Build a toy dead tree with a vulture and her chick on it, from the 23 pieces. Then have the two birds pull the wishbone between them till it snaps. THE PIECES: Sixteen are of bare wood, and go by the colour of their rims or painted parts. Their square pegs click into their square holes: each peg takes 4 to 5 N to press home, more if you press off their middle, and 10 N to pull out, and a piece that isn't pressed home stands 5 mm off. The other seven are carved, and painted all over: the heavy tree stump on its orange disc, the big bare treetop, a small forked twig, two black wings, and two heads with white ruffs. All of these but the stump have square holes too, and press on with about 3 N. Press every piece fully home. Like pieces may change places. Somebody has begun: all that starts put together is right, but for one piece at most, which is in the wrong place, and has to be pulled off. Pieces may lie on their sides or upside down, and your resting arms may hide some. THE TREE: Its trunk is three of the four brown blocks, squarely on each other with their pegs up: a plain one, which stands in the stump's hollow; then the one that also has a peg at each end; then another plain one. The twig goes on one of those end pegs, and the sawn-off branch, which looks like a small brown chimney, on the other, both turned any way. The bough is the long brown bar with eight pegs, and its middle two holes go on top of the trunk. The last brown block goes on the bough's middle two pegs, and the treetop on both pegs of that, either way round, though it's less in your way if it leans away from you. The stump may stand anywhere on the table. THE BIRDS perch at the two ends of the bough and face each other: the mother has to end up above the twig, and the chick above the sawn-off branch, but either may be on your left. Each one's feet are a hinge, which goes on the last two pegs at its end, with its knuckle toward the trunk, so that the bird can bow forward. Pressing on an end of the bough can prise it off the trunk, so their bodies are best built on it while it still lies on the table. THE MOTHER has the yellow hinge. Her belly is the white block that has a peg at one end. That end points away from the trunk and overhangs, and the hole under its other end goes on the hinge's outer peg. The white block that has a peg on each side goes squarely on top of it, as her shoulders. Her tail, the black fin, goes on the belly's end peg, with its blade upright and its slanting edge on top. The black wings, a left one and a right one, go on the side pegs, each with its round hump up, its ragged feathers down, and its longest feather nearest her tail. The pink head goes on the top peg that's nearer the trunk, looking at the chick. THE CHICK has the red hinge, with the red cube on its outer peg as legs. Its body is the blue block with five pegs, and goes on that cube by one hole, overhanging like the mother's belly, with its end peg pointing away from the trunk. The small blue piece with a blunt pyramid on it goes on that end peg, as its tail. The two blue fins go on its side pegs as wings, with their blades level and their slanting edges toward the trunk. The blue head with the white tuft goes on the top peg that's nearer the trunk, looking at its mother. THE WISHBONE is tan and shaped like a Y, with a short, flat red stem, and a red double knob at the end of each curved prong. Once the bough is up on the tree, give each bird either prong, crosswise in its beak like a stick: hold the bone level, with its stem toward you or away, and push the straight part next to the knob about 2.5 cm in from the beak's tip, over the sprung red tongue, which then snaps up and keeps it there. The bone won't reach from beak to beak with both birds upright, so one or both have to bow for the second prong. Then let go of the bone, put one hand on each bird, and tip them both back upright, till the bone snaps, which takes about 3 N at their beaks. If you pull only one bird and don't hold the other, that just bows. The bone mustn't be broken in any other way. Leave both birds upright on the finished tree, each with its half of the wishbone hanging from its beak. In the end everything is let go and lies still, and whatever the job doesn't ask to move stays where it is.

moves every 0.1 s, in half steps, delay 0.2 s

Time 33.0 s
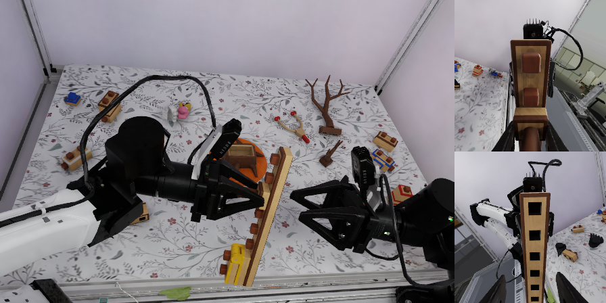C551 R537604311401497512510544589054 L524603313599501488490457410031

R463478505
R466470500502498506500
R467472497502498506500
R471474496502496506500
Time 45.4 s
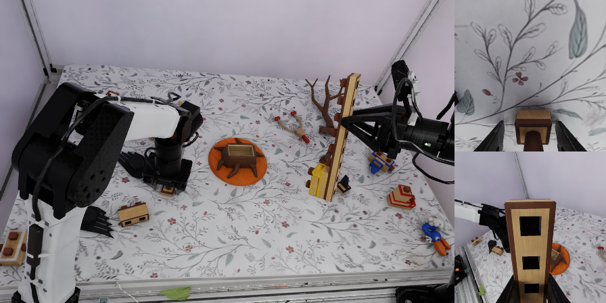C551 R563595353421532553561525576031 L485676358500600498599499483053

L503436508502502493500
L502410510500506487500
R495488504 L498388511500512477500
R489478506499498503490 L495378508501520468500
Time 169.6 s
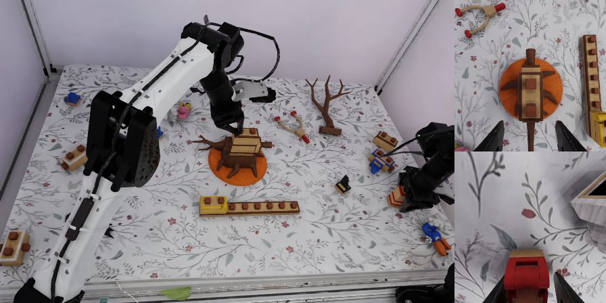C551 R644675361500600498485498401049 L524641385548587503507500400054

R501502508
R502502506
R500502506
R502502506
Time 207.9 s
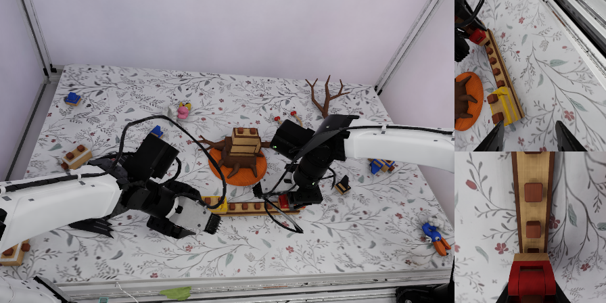C551 R561669349500600500490500600031 L504658328567574509466541415054

R492490503
R499494503
R504500499
R506502498
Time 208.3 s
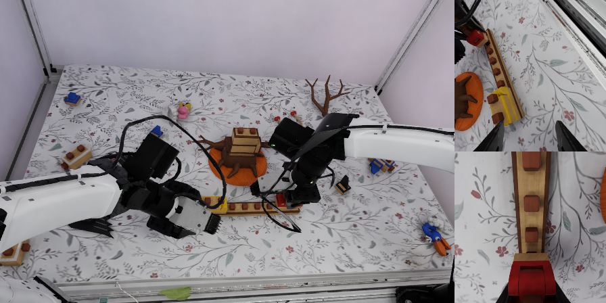C551 R559667350498600501490499599031 L504658328567574509466541415054

R504502499
hold
hold
hold
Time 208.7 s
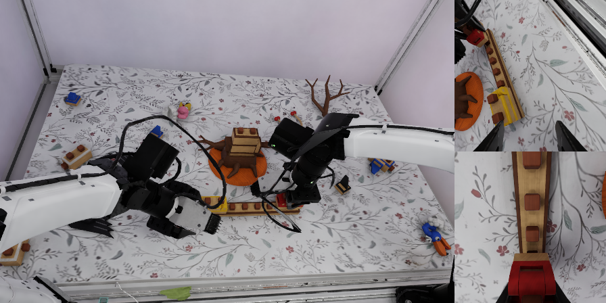C551 R559667349499600501491499600031 L504658328567574509466541415054

R503502501
R504506505
R506508504
R506510504
R506512504
R504512505
R506514504
R506514504
R506512504
R506512504
R505512502
R507512502
R506510500
R503506501
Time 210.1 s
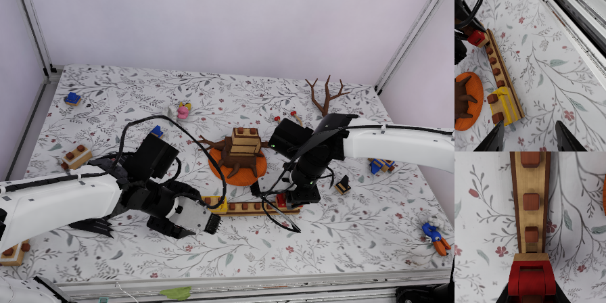C551 R559668350499600501491499600031 L504658328567574509466541415054

R500504500
hold
hold
hold
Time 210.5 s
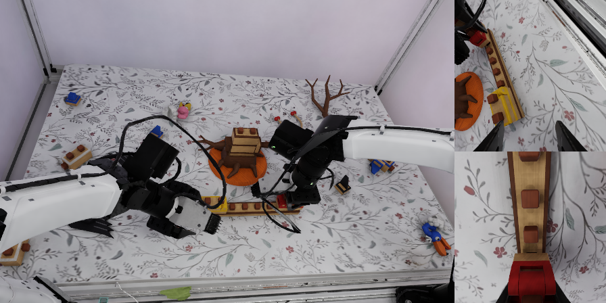C551 R560669350499600501491499600031 L504658328567574509466541415054

R500502500
hold
R500504500
R500506500
hold
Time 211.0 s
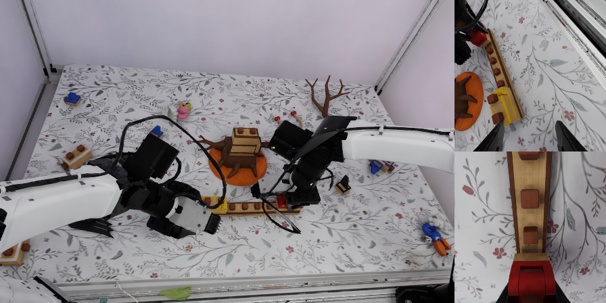C551 R560670350500600500491500600031 L504658328567574509466541415054

hold
hold
hold
hold
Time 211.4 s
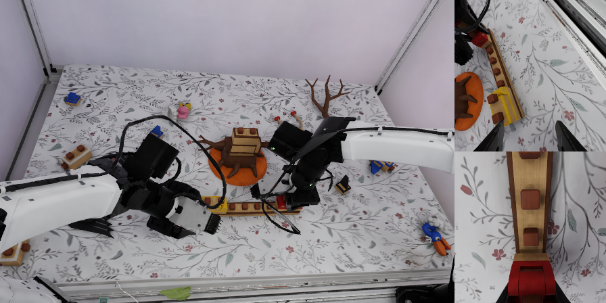C551 R560670350500600500491500600031 L504658328567574509466541415054

R503514497497502499490
R507528495496500495490
R516542490493500492490
R524556483491500486490
R528564483483498483490
R532570482476494481490
R527566480483496476490
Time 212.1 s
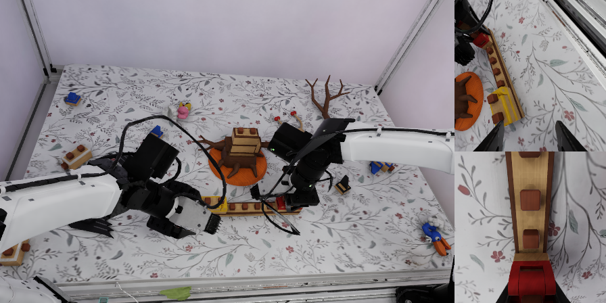C551 R560672350499600501491499600031 L504658328567574509466541415054

R525566476490496474490
R531566469498502477490
R536566465502508482490
R541568472496508489490
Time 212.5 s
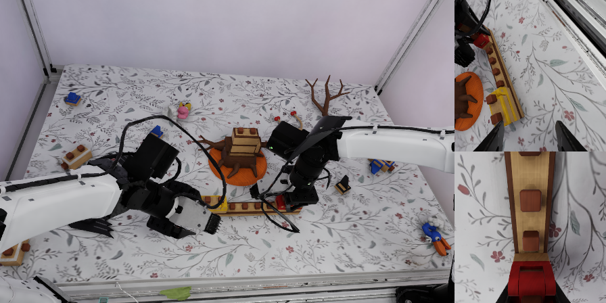C551 R560672350500600497490503600031 L504658328567574509466541415054

R541566479485506493490
R534566477480502486490
R530566476479500478490
R519546482487498481490
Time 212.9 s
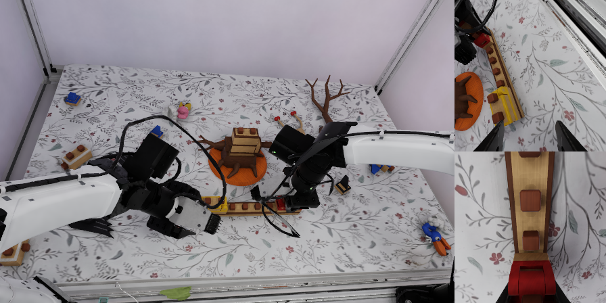C551 R560672350497600503491497600031 L504658328567574509466541415054

R509526488493498488490
R506506493495498491490
R498486501496500495490
R497488499499500498490
